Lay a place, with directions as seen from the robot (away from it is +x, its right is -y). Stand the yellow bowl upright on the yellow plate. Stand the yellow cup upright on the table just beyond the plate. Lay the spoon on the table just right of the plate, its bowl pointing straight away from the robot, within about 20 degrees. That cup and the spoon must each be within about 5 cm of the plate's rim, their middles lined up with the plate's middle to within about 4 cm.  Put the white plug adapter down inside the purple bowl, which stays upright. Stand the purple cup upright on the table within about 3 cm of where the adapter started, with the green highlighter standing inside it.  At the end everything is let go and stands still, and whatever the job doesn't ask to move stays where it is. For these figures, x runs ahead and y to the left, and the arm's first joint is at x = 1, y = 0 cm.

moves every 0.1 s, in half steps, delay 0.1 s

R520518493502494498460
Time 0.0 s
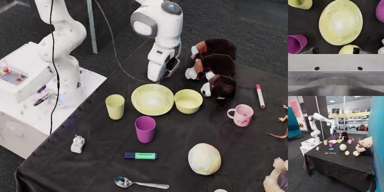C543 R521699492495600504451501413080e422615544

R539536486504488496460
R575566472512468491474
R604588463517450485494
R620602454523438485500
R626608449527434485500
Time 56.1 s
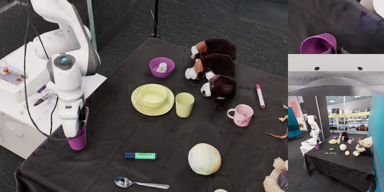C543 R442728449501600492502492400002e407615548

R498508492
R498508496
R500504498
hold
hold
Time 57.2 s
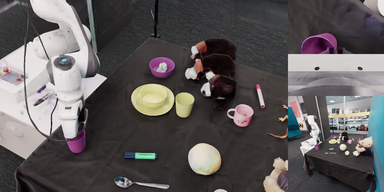C543 R441729447501599489503489401020e408615546

hold
hold
hold
hold
hold
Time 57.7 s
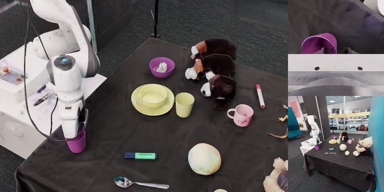C543 R441729448501599489502489401033e407615547

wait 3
R500476504502500500508
R500452506502500500508
R506426506
R512406503502500498500
R546424490503500490500
R577448476507500484500
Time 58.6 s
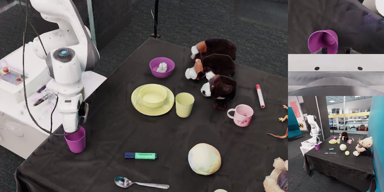C543 R443720447502599488502488401041e405615551

R616492462513500473500
R640524449518500465500
R651550432518498459500
R652566418516498455500
R642574415512498461500
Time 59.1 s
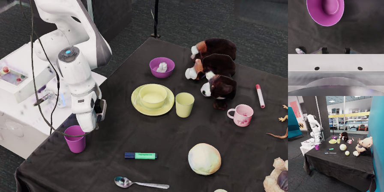C543 R462716445521598493499493400041e406615546

R632576415508496468500
R612570422503496476500
R598566429501496482500
R571558442499496488500
R552552453500496492500
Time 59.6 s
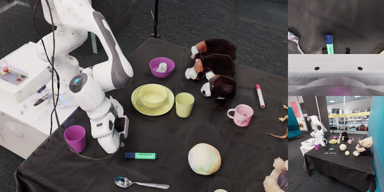C543 R487727434543590500497501400041e427618527

R532538468498496496500
R521526477
R513516483
R511510487
R509510489
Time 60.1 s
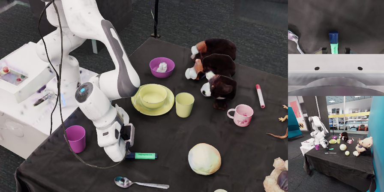C543 R491732431544590499497501400041e434621523

R509510489
R508512492
R506510494
R502506496
hold
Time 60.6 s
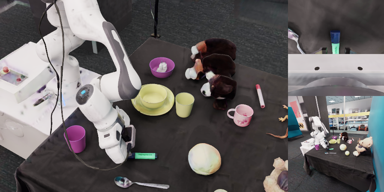C543 R492733430545589499499500400041e436622522

hold
R498496500
R498496502
R498498502
R498498504
R498498504
hold
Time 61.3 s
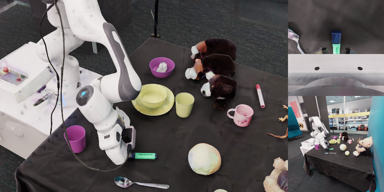C543 R492733429545589499499500400041e436622521

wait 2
R500512502500500500509
R498526502500500500509
R498536502
R496542502
R496536500
R496532498
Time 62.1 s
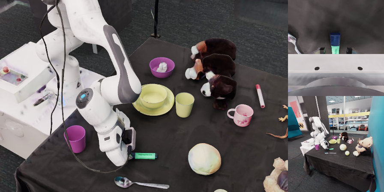C543 R492736430546589500499500400049e437623520

R498528496
R498528494
R498530494
R498532494
R498528492
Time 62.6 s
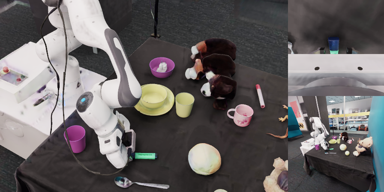C543 R492740431547588501500502400049e439624519

R497522490
R497516490
R499510488
R499510488
R499508490
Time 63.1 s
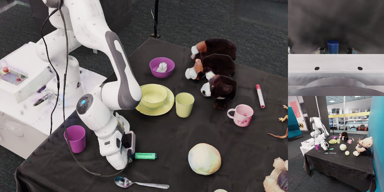C543 R492742431546589501500501400049e440625518

R500508492
R500504496
hold
hold
hold
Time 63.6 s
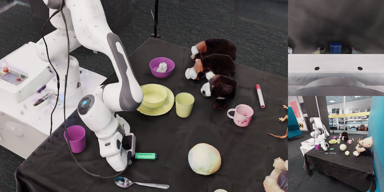C543 R492743429545589499499500400049e441625517

hold
R500498502502500498460
R500498502502500498460
R500498502500500500464
R500500502500498500477
R500500502500498500477
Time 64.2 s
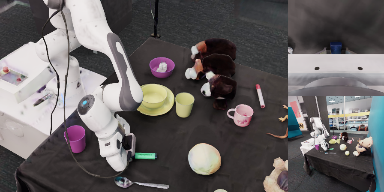C543 R492743429545589499499500400023e441625517

R500500502500498500477
R500476502
R500454502
R500430502
R498412506
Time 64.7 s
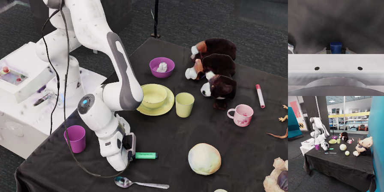C543 R492741429545589499500499400023e440625518

R497416510
R495426514506502498490
R493452516508502500490
R491474518508502502490
R491490518508502502490
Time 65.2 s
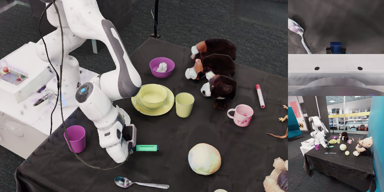C543 R493729427546589497500497400023e435621522

R491496518506502502490
R491498516506502502490
R493496516506502502490
R493494514506502502490
R495494510
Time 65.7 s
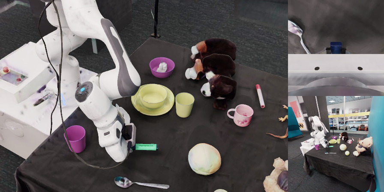C543 R493729428546589498499499400023e434621522

R496494506
R498496502
hold
hold
hold
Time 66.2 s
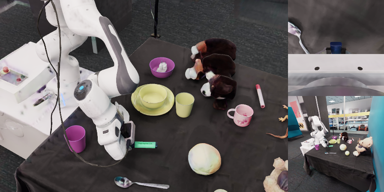C543 R492727430546589500499501400023e432620524

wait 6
R496480498498498508490
R490456501499498514490
R466424506500498532490
R468426506499500528490
R446410511500502540490
R423410516501502558490
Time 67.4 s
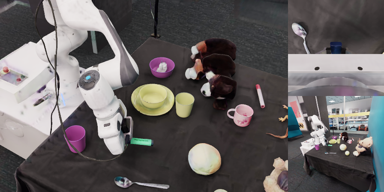C543 R488722430533595500501500400023e429619526

R401408519500500578490
R391410518499502590490
R387416516497502594490
R389422516497502596490
R391428516497500598490
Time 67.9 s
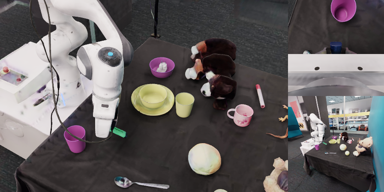C543 R466705434477597501502501400023e420616533

R391434516497500590490
R391440514496498584490
R401462513497498564490
R411482513498500548490
R443534513501500528490
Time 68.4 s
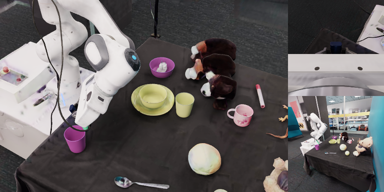C543 R444693437429570499502500400023e421616533

R469576514501500516490
R491608511502498508490
R504626504
R508618498
R508604494
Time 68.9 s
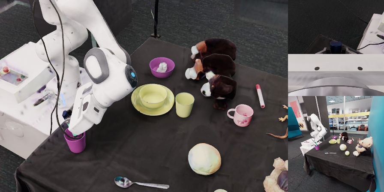C543 R437703439422562500501500400023e423617532

R508578492
R508560492
R508538494500498494490
R508526494500498494490
R506518496500498494490
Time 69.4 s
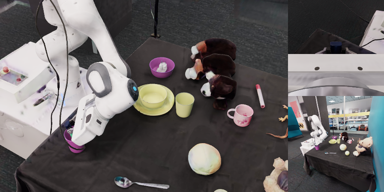C543 R438716439421561500501501400023e428618527

R506516496500498494490
R506516496500498494490
R506516496500498494490
R506514498
R506510500
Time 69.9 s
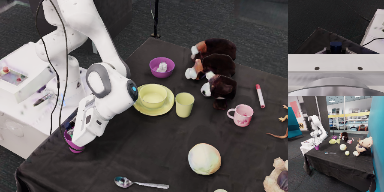C543 R438717439422562499502500400023e428619527

R504506502
R504502502
hold
hold
hold
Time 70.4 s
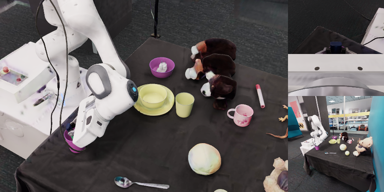C543 R438718438422563498503500400023e429619527

R502500502500502498523
R502500500500500498523
R500498500500500500519
hold
hold
hold
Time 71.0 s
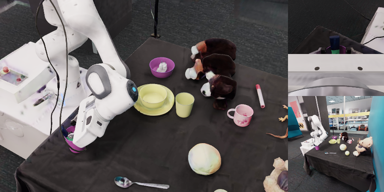C543 R438718439422563499502501400045e429619527

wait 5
R516476501
R530454500
R544428498500500498500
R552408497502502496500
R571426476503502484500
R588450457505502472500
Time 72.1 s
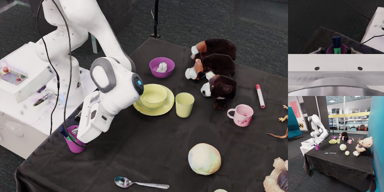C543 R444710437424565498502498400045e429618527

R609494432506504454500
R628528411507506440500
R637556395504508426500
R634570385502508418500
R632574381500508416500
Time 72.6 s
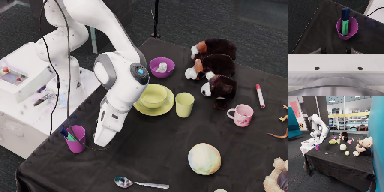C543 R463708429448586501497499400045e432620525

R630574383496508414500
R628574389494506422500
R627578395492504428500
R610580412493502444500
R596582423496500458500
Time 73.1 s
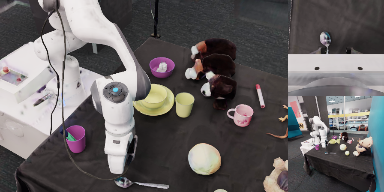C543 R487720410502600500489500401045e439627513

R567576444497498474500
R548568459497496484500
R529548472498494492500
R519530483498494496500
R513518489498494496500
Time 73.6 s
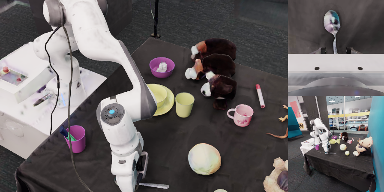C543 R499732401521598498486501401045e445635503

R510512491498494498500
R508512494
R508514496
R508514496
R506510496
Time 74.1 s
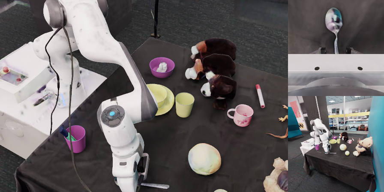C543 R500733400522597498488501401045e445636502

R502506498
hold
hold
hold
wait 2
R498514502500502500490
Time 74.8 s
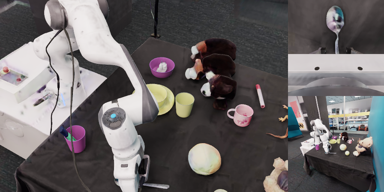C543 R500734399522597498489500401045e446637501

R498526502500502500490
R498536502500500500494
R498540504
R498532504
R498526504
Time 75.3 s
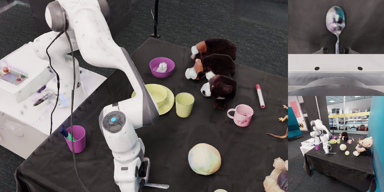C543 R500737399523597498489500401036e447638500

R498520504
R498520504
R498522504
R498524504
R496520504
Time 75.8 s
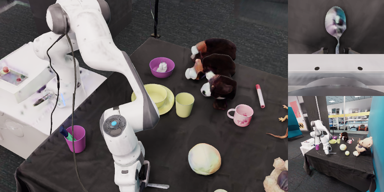C543 R501741399523597498489500401036e447639499

R496514506
R498508506
R498504506
R498502506
R498502506
R496504506
R496502504
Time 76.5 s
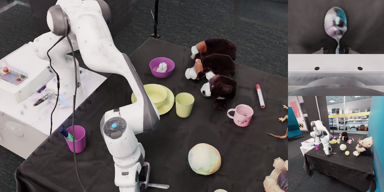C543 R501743399522597498489500401036e448640498

R496500504
hold
hold
R500496502
R500496502
R500496502
R500496502
R500496502
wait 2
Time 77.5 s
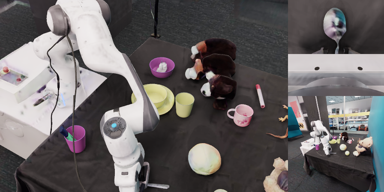C543 R500744400522597498489500401036e448640498

hold
hold
hold
R500500500500500500464
R500500500500500500464
R500500500500500500479
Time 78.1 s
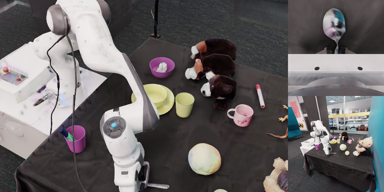C543 R500743400522597498489500401015e448640499

R500500500500500500493
R500500500500500500493
R500500500500500500493
R500482500
R500464500
R500444500
R498432502
R496436504
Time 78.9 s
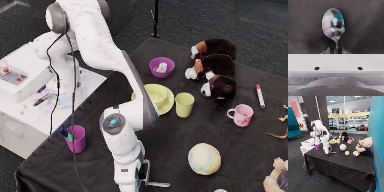C543 R501740399524597496489499401008e447639499

R492444504504502504493
R490466505504502506493
R490484503504502506493
R490496503504502508493
R492502502504502508493
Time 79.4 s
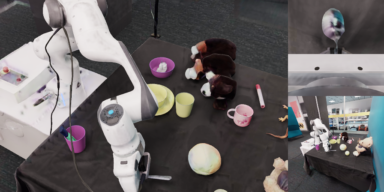C543 R501731399526597496490499401008e445635502

R492500502504504508493
R492500502504504508493
R494498500504502506493
hold
R502496498
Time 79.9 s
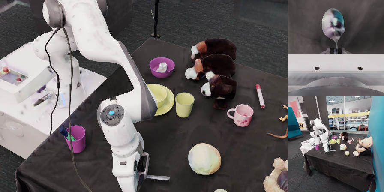C543 R500732400523597498489500401008e445635502

R506496496
R506498498
R504500498
R502502498
R500504498
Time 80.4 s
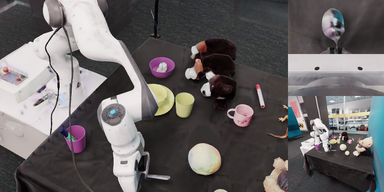C543 R500731400522597498489501401008e445635502

R500504498
R500504498
R499498520498490500493
R500492542498478500493
R498492580496450500493
R494492612496426498493
R491492629494406496493
R485492633494394494493
R480492625492388492493
